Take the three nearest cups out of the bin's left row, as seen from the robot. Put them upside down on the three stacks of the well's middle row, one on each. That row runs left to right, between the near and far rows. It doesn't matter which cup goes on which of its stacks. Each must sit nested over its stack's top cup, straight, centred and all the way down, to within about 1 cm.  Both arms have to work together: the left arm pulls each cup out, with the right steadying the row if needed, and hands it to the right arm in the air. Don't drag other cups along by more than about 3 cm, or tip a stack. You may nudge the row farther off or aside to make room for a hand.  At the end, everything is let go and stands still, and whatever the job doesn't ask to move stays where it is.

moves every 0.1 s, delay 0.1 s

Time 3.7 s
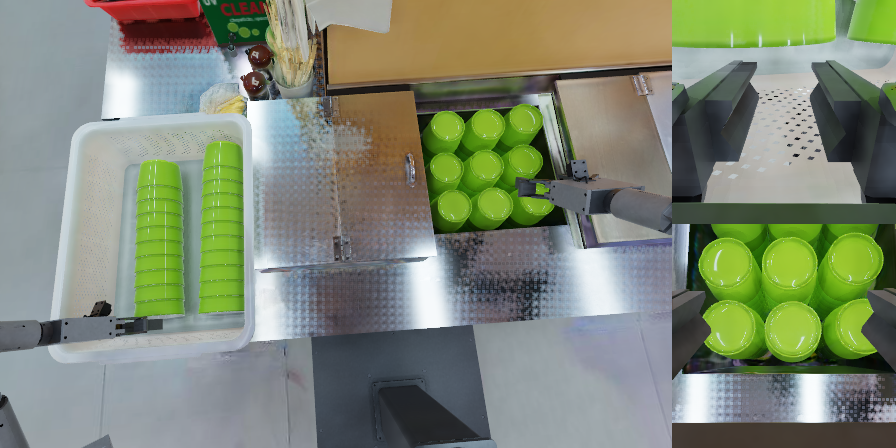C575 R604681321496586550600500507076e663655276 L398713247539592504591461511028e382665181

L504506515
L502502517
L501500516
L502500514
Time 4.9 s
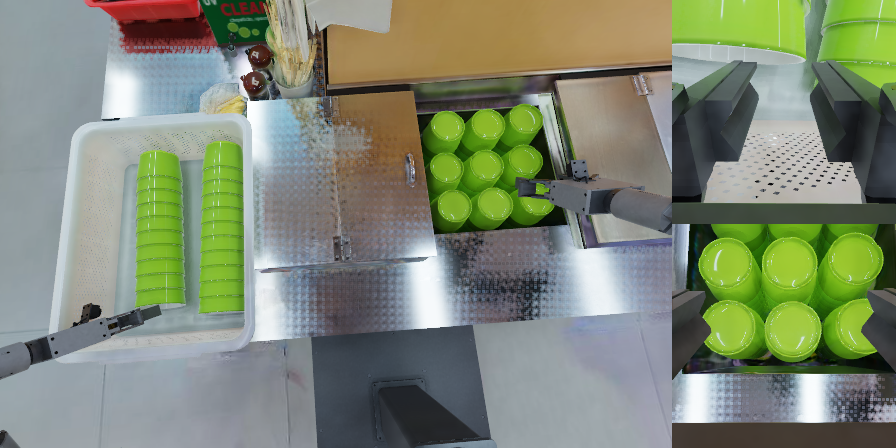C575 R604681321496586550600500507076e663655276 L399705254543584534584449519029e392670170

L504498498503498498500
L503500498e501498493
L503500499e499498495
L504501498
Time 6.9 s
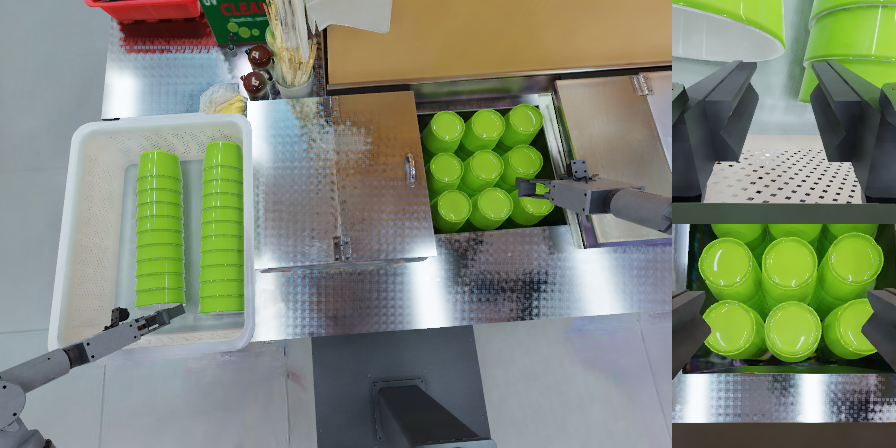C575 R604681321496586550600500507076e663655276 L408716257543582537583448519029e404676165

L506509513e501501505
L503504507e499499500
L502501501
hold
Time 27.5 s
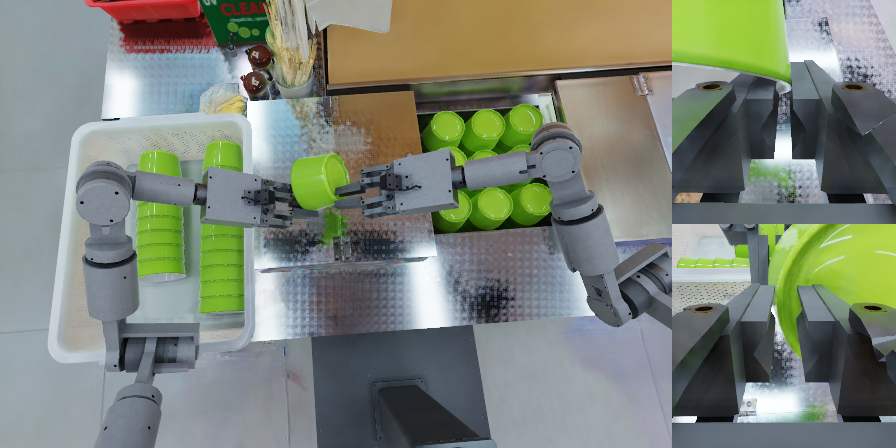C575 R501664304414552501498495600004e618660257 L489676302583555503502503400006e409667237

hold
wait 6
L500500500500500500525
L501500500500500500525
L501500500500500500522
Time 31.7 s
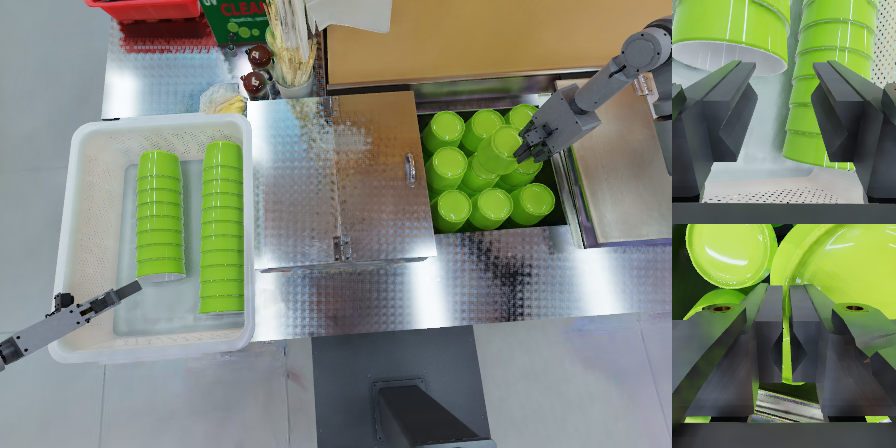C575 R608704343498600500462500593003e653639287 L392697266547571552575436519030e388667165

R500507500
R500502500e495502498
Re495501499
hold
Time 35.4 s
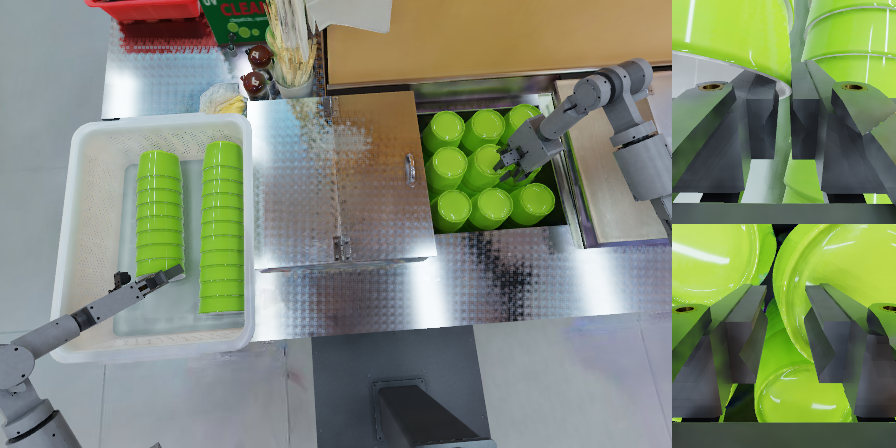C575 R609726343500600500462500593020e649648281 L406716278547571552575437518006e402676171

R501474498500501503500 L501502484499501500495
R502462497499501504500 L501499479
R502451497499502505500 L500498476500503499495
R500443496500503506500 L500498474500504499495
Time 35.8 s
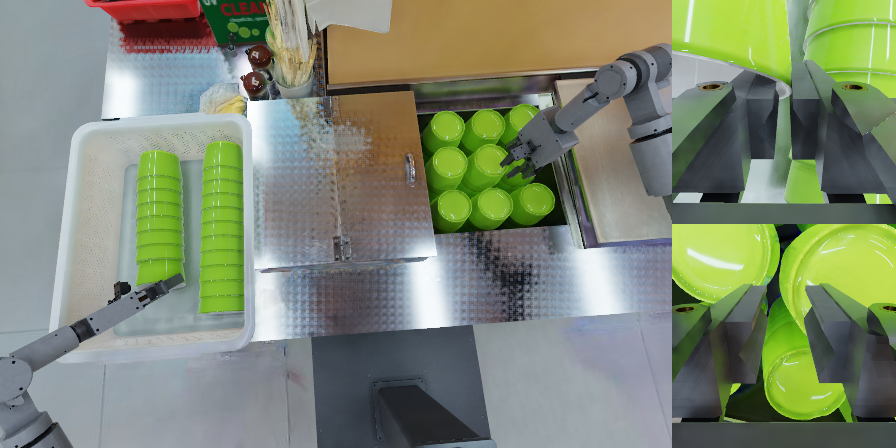C575 R609712341495600499464499593020e652646282 L407717270549571551575436517006e403675166

R490442493500503508500 L500493478500504500495
R480444490499504510500 L501489481
R464454487499505513500e486497500 L501478488
R451463484499505516500e479504494 L501470492
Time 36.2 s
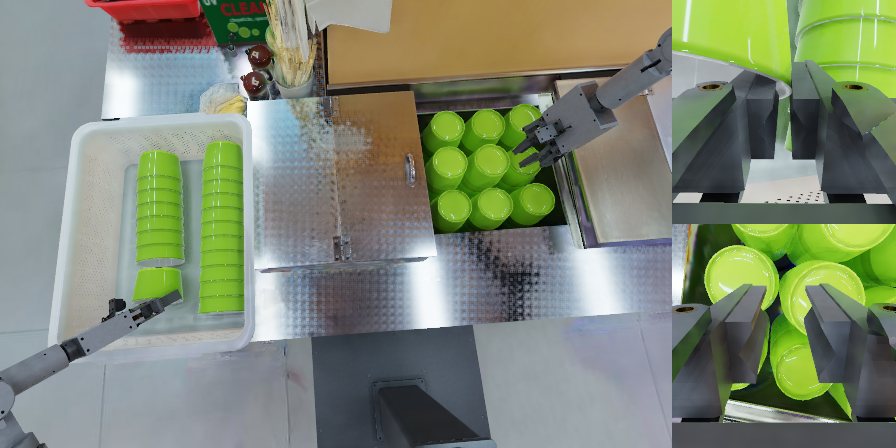C575 R601688338480598500471494596020e651643284 L407712262551571548575436515006e400672161

R443471481499505517500 L500457496
R441476480499505516500 L500446499
R439478480498505516500 L499439503504506501495
R439478480498505517500 L499435505507510502495
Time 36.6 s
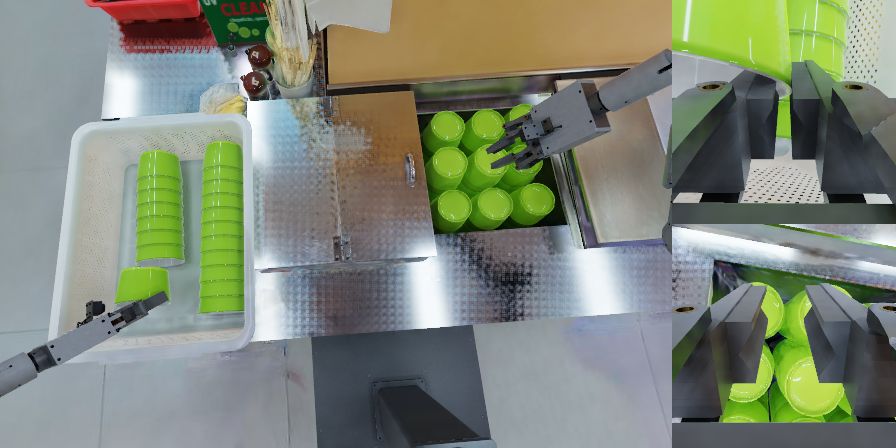C575 R576677330457590500481491598020e642646280 L407691261552571548576436512006e391667164

R439478480499506517500 L504441522512516502495
R439478480499506516500 L510449538516521503495
R439477480499505517500 L515467554517521502495
R439477480499505517500 L519484564516521502495
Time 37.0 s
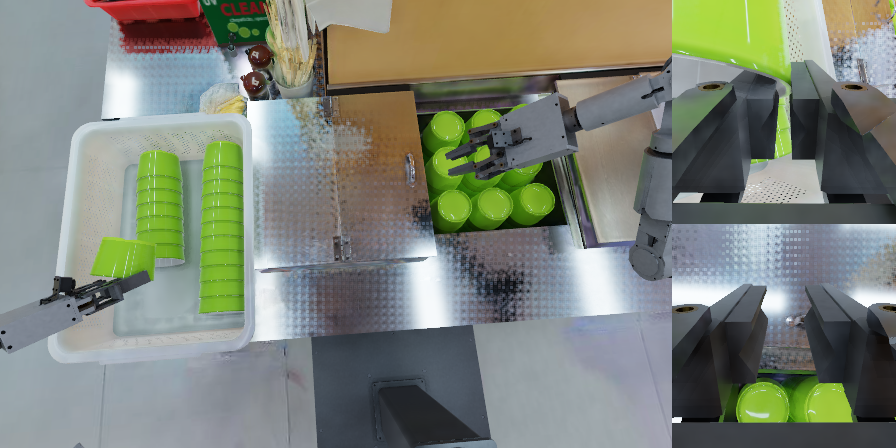C575 R550667322436577504492489599020e630652271 L410670276562563547577440477006e379661181

R440478480498505516500 L529492563516522502496
R440478480498505516500 L537494558518523502496
R449481483499505514500e486513478 L549498544518524502496
R458484485499504512500e494511483 L557500532518524502496
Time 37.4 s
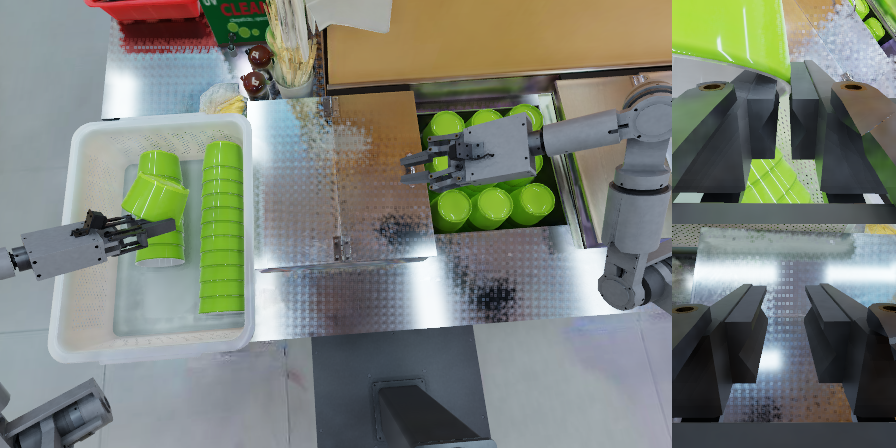C575 R526658314421560507502491600020e621657261 L426669299575555537564454439005e381662206

R473490491499502508500 L565502519518523502496
R484494495499502505500 L569503511518523502496
R492497497 L571505503517523501496
R498499499e509501506 L570505499516522501496
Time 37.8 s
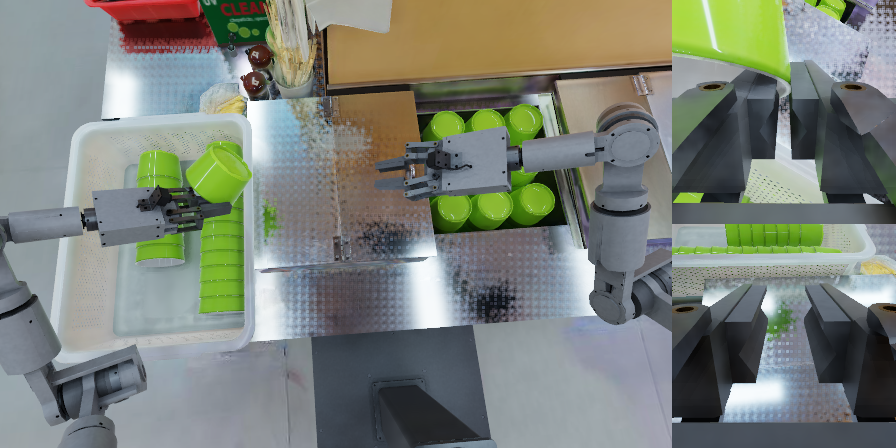C575 R518654312416553509506492599020e620659257 L454671304584549523539476411005e392666221

Re512500510 L569506497515521502496
L567506497515520502496e539508527
L556504498512517501496e535506523
L546503498510513501496
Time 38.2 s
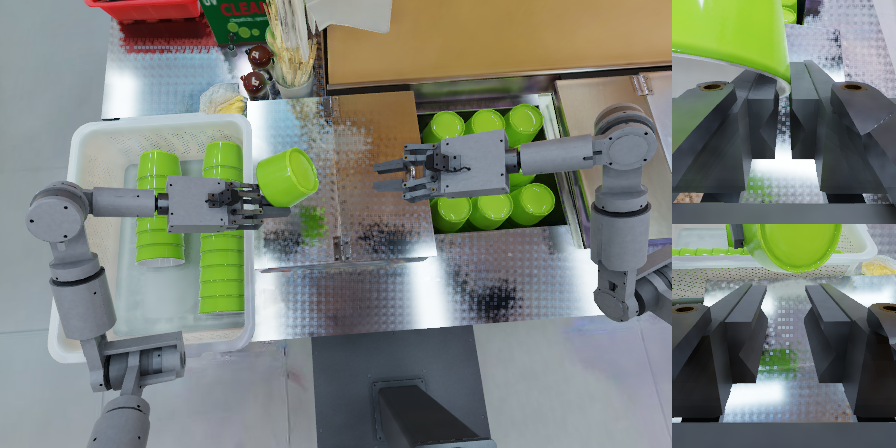C575 R518655311416554509506492599020e622660259 L481674302587549508511496401005e405669230

L530502499507509501496
Re508499507 L519502499504506500496
Re508499507 L508500500
L502499500
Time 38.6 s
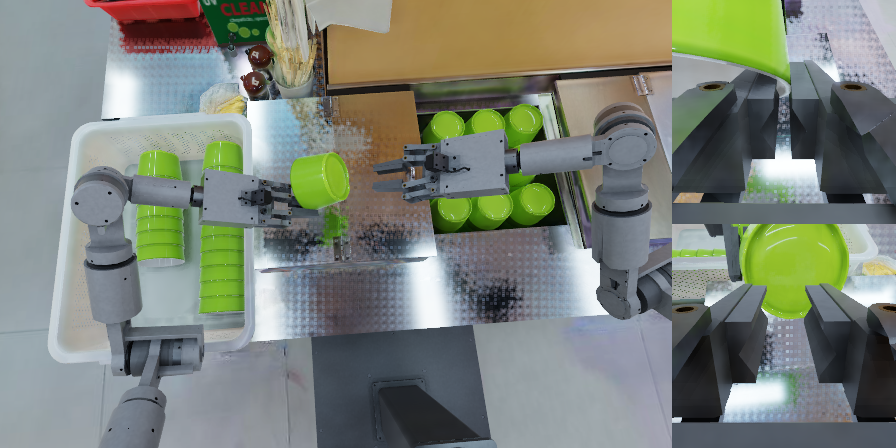C575 R518655312416554510506492599020e624660259 L489675302587549503502504400005e411669235

hold
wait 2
R495502497500499500500
R491505494499498500500
R482509489498496500500
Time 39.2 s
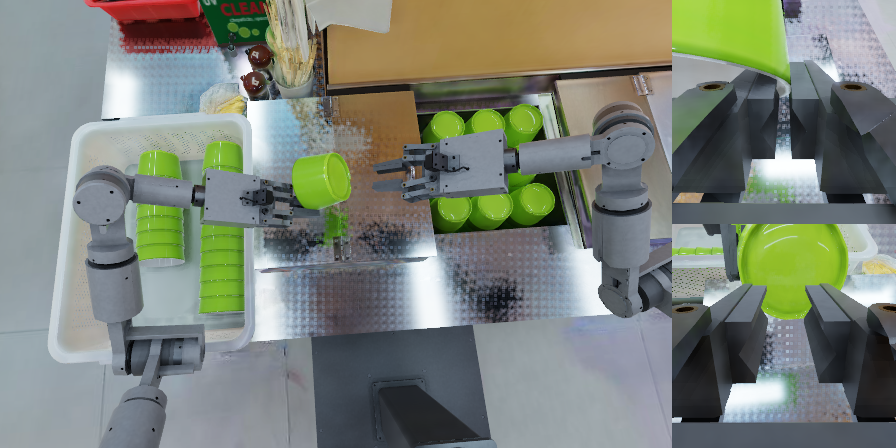C575 R517656311416554508505493600020e623660260 L490675302587549503502504400005e411669235

R473512484498494501500
R472513484498495501500e495498500
R474513487498496501500e497498502
R479510493
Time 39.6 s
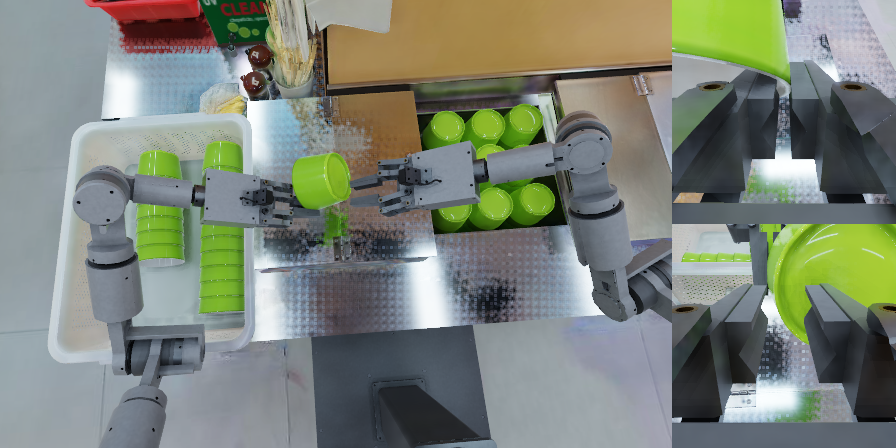C575 R505661304415553500497496600020e620659259 L490675302587549503502504400005e411669235

R485508499
R490506499
R493504499
R497502500e504499505
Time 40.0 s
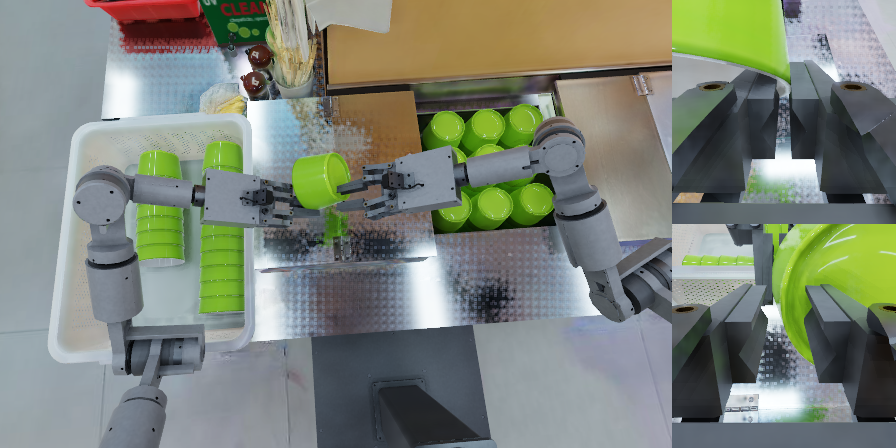C575 R501664304415552500497496600020e619658259 L489675302587549503502503400005e411669235

Re505499505
hold
hold
hold
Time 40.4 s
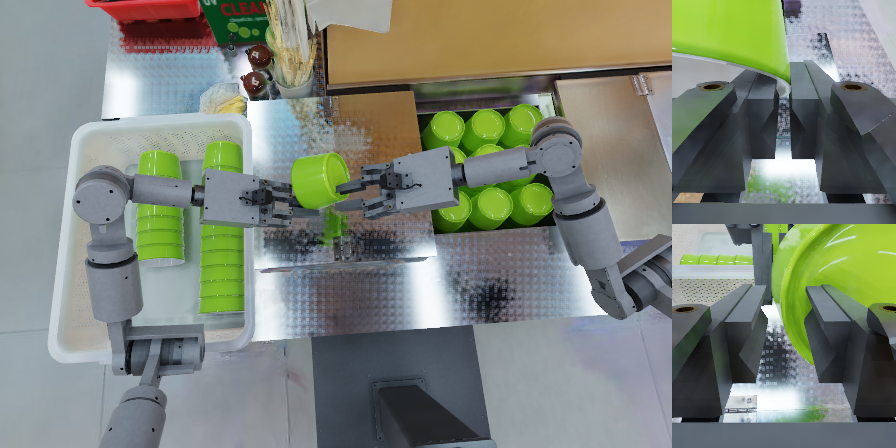C575 R501664305415553500497496600020e620658259 L489675302587549503502503400005e411669235

R500500500500500500480
R500500500500500500480
R500500500500500500489
hold
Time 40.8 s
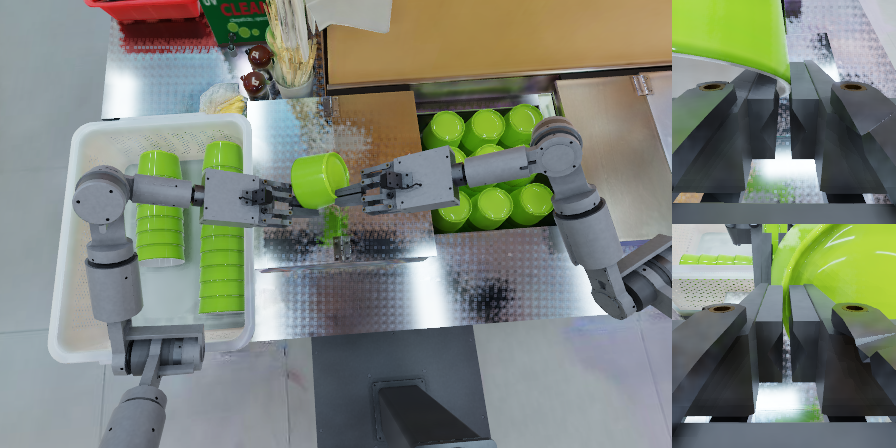C575 R501664305415553500497495600003e620658260 L489675302587549503502503400005e411669235

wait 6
L500500500500500500525
L500500500500500500525
L500500500500499500522
L500501500499499501505
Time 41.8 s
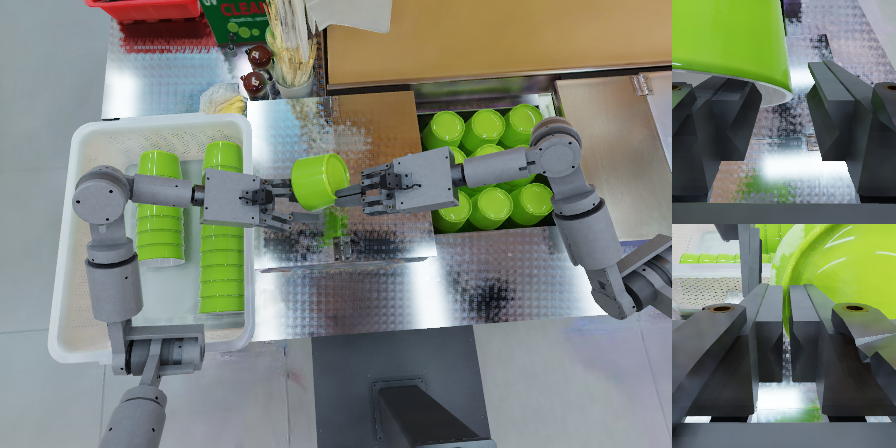C575 R501665305415553500497496600003e620658259 L490674302587549504502504400029e411669235

hold
hold
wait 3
R504497500 L495502500
R509494500 L491504500
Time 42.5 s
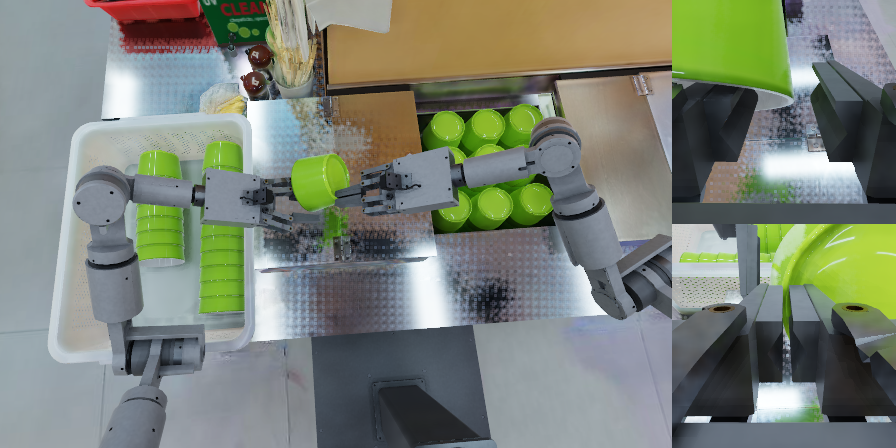C575 R501664304415553500497496600003e621658260 L490675303587549504502503400029e411669234

R521489500 L480507500
R531484502500500499497 L471510499
R545491510501499495497e525495521 L463507499
R556501515502497491497e530491526 L459503498
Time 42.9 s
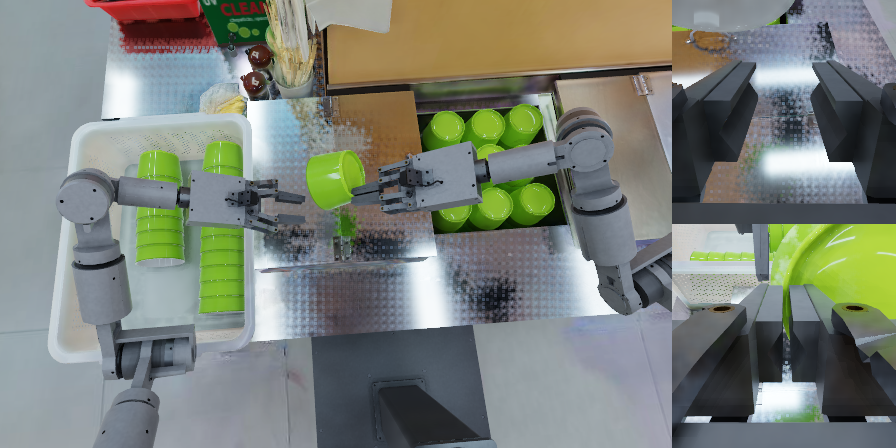C575 R513660305417555499496496600003e627658264 L478678302587549504502504400029e406668233

R562505520502497489497 L461500499
R562506521502497488497 L465498499
R563506522502497488497 L476497499
R563507521502497488497 L484498499
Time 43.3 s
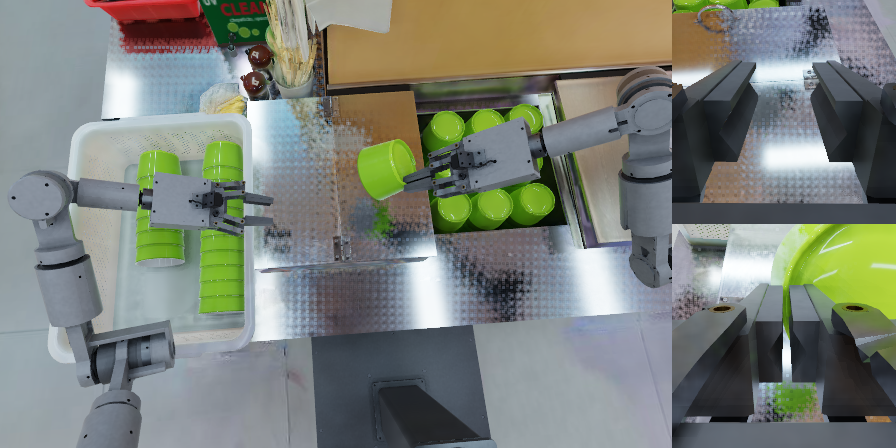C575 R539662313428569497490494599003e639653274 L464677302587549504503504400029e399665232

R563507521502497488497 L493499499
R563507521502496488497
R564507521502496488497
R563506521502497488497
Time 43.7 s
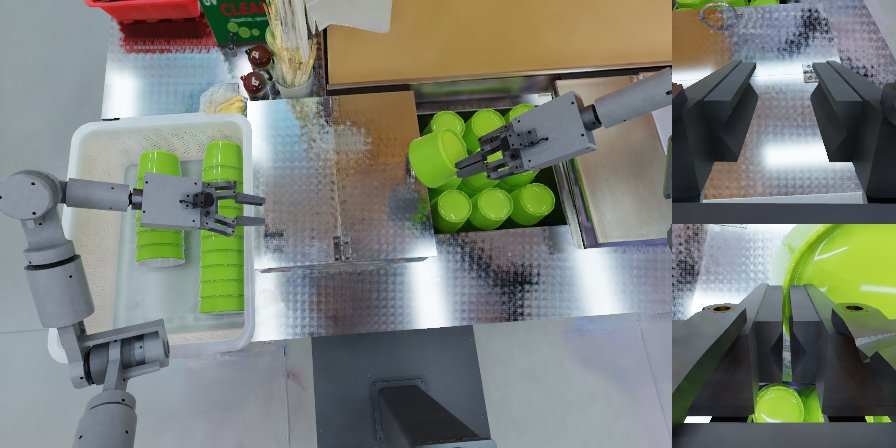C575 R566666321441581495482493598003e651646282 L463677302587549504503504400029e398664232

R563507521503497488497
R563507521503497488497e523486509
R564507520502497488497e521486508
R563506520501498488497
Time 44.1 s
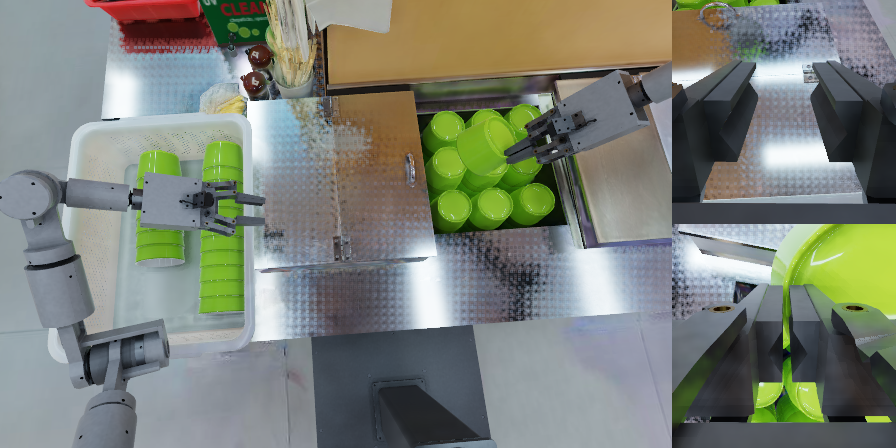C575 R592669329457590496475493597003e662639287 L463677302587549504503504400029e398664232

R564506521502498488497
R563506521502497488497
R563508520502497488497
R563509520502497488497
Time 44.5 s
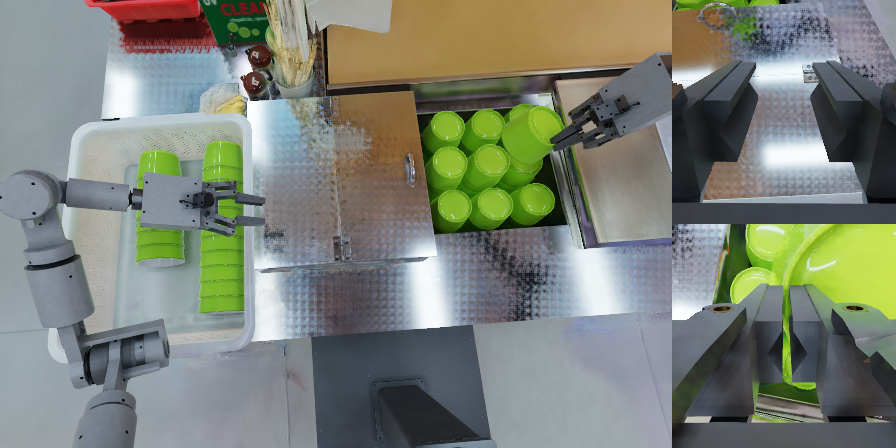C575 R619672338473596497469495595003e671633289 L463677302587549504503504400029e398664232

R553524519502497488497
R542537518502497487497e504508496
R522548513502498489497e493518493
R507554508502499491497
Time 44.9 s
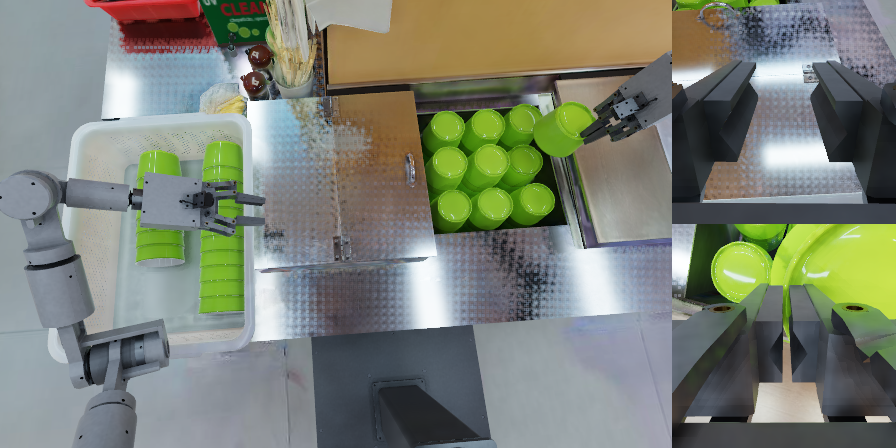C575 R637685346491600500465497594003e675633288 L463677302587549504503504400029e398664232

R500549505501498493497
R499541504501498494497
R499528502500499496497
R499517501500499498497
